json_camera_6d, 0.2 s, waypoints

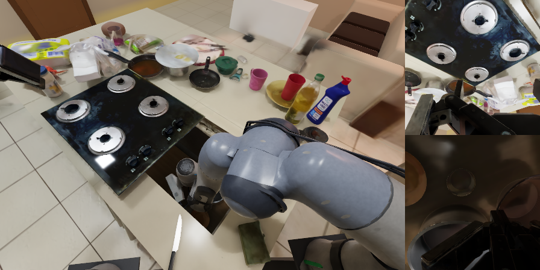R -63 280 972, 0 46 89, -49 -77 40, 6. L -347 -93 326, -12 8 99, -99 5 -13, 88. Camera 1077, 5 -58 -81
{"right": {"position": [-0.063, 0.280, 0.972], "rotation": [-0.870, 0.437, -0.229, -0.493, -0.771, 0.403], "gripper": 0.006}, "left": {"position": [-0.347, -0.093, 0.326], "rotation": [0.060, 0.995, -0.075, -0.991, 0.050, -0.125], "gripper": 0.088}}

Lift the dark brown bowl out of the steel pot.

{"right": {"position": [-0.067, 0.283, 0.983], "rotation": [-0.862, 0.446, -0.241, -0.507, -0.770, 0.389], "gripper": 0.000}, "left": {"position": [-0.347, -0.093, 0.326], "rotation": [0.060, 0.995, -0.075, -0.991, 0.050, -0.125], "gripper": 0.088}}
